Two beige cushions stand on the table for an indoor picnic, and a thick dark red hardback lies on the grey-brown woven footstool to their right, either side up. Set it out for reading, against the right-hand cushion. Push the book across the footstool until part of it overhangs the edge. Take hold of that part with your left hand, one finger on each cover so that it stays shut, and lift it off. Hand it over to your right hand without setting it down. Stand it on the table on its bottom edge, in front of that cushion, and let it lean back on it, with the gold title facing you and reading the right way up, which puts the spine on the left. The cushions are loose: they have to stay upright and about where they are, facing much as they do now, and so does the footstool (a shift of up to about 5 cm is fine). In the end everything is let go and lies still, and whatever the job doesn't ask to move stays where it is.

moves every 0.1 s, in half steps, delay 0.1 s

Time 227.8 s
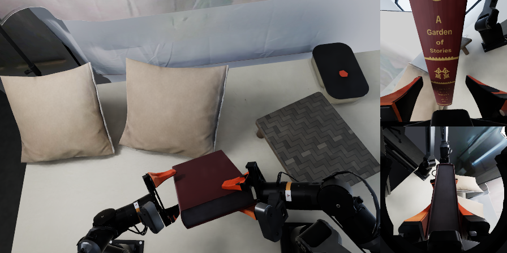C565 R513661277415552510469436570052 L481688289583517553531565431100

R502500518473516493490 L442540518493476525500
R502500516475514493490 L454530513496482520500
R498506522471514491490 L452520515502480518500
R491508527465516486490 L446510518510474519500
R478508536455518485490 L437498521516468520500
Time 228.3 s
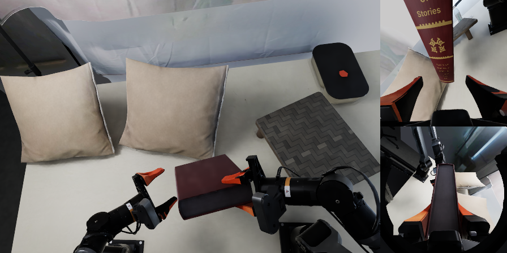C565 R512659280416554510475447581052 L471694292572529564532567433100

R467506541451518485490 L433490521520464518500
R453508545451518485490 L434480519524464519500
R443510546451516485490 L434474519524464517500
R460512532465512488490 L452482513517474512500
R458518532469510489490 L457480509515476510500
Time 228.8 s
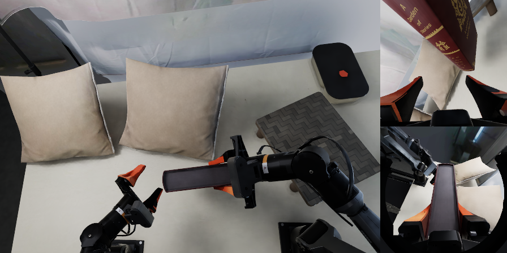C565 R504658289421562504483472594052 L459691296552525581537579452100

R450520535467510488490 L455478507517476510500
R448520535467512488490 L455476505517476510500
R446522538467514490490 L453472505517476510500
R443524540467514490490 L453468503519474510500
R443524542469514493490 L453468503519474510500
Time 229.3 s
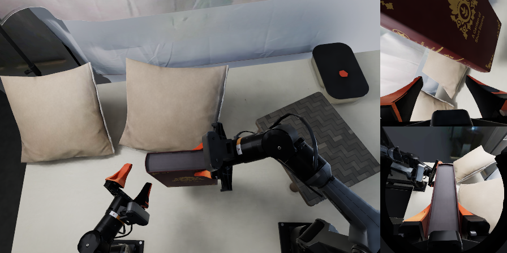C565 R492660298424565498491493599052 L450687298535518592538587468100

R443526546469516493490 L452464501519474510500
R442526548468518495490 L450460499519474510500
R445526546470518497490 L454458495519476508500
R448526549470520499490 L468470497515484506500
R450526551470520501490 L484478498510492505500
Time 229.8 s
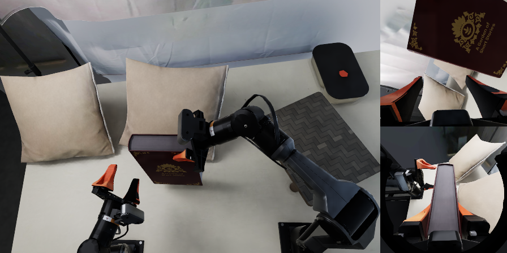C565 R479665310425566495502509600052 L441681297518509598537592485100

R455522547470520501490 L492484499506496503500
R471516529476516499490 L500486498
R480512520480514500490 L500486500
R486510517482512500490 L500488500
R486508517482510502490 L498488500
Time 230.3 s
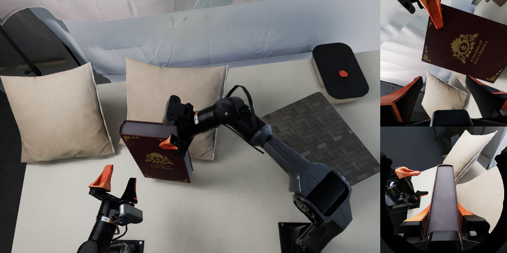C565 R470669320424565496512520597052 L439680297516507598537592487100

R488506515482510502490 L500492500
R495504513484510500490 L500494500
R499502510484508500490
R501502508486508500490
R501502508486508500490
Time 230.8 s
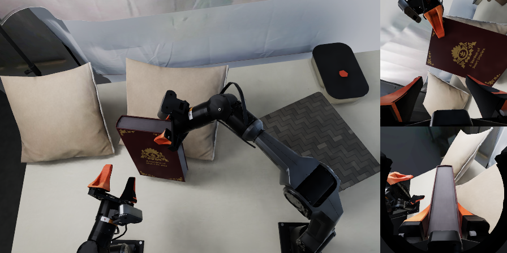C565 R466671324423563496516525595051 L439679297515506599536593489100

R501500506486508500490
R501500506486506500490
R504498500488506499490
R507496495488504499490
R509494491488504499490
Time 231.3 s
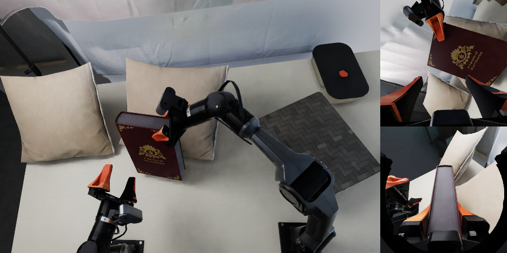C565 R464673327422562497518528594051 L439679297515506599536592489100

R511494491490502499490
R511494489490502497490
R511496489490502497490
R509496489492502497490
R509496491
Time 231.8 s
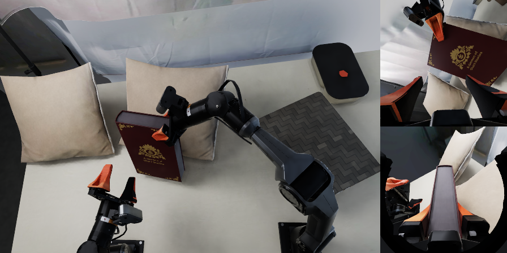C565 R465673327422562496520531593051 L439679297515506599536592489100

R507496493
R505496494
hold
hold
R500504500
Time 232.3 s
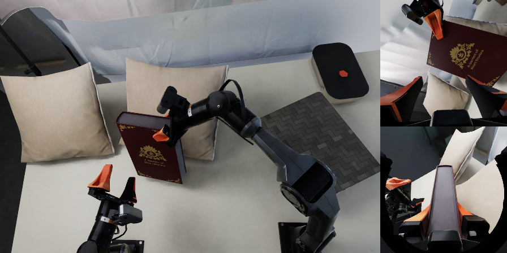C565 R466671326422563496520532593051 L439679297515506599536592489100

R500504500
R500504500
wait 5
R506516521501498508490
R512526538501498512490
R513528544502498514490
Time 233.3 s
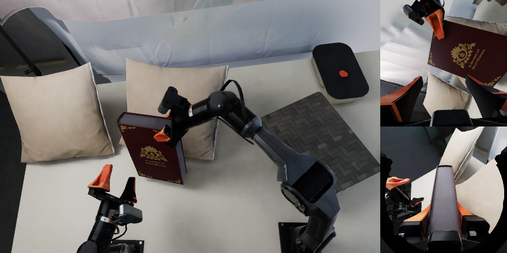C565 R466673326422562495520533592051 L439679297515506599536592489100

R509530545503502512490
R504530537503502510490
R501528526499500510490
R500524516497498508490
R499522506497496506490
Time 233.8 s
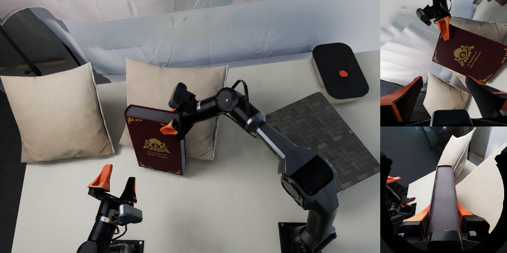C565 R469678334418556497518531593051 L439679297515506599536592489100

R498520502498496504490
R498522500
R498524500
R498524500
R500520502
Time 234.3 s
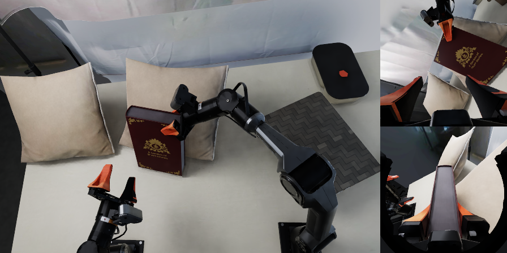C565 R469681335416555496517532593051 L439679297515506599536592489100

R500518500
R498518500
R500518500
R500518500
R500518500
R498516500
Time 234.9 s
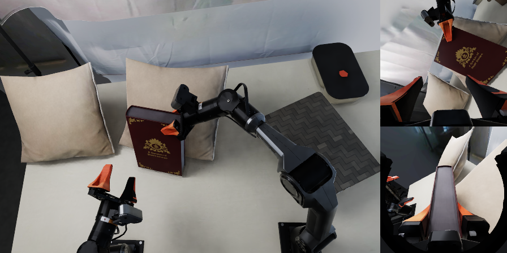C565 R469681335416554497517533593051 L439679297515506599536592489100

R500516498
R500514498
R500514498
R500514498
R500512498
R500512498
R500512496
R500510496
R500510498
R500510498
R500510498
R500508496
R500508496
R500508498
R500508498
R500508498
R500506498
R502506500
R502506500
R502506500
R500506500
R500506500
R500504500
R502504500
R502504500
R500504500
R500504500
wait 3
R500504500500500500540
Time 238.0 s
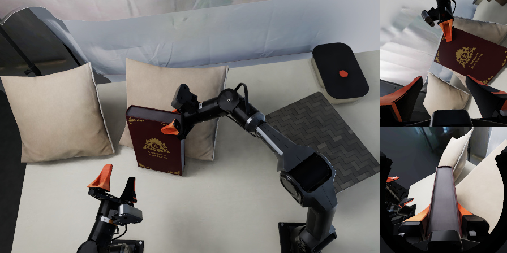C565 R469681335415553496517533593051 L439679297515506599536592489100

R500502500500500500540
R500502500498502500540
R502492498492506501521
R500488496492506503506
R500488498494504503500
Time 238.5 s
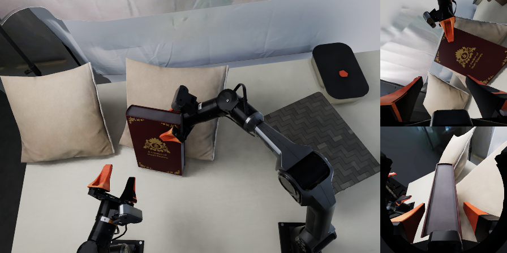C565 R469683336416554496515531594098 L439679297515506599536592489100

R500488498
R500488498
R513464505501508512500
R527442513504512521500
R540424518507516527500
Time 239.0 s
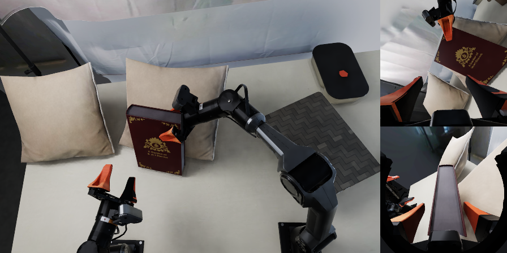C565 R469680335414551496516534593099 L439679297515506599536592489100

R550418526509518529500
R566426507508514521500
R578434488505510513500
R571452478503504506500
R555468478
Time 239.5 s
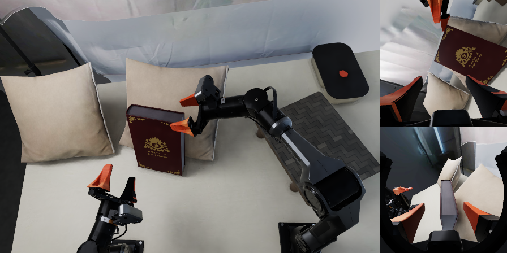C565 R480666336408538507521534592099 L439679297515506599536592489100

R538482480
R528490485
R523492488
R521494490
R519496490
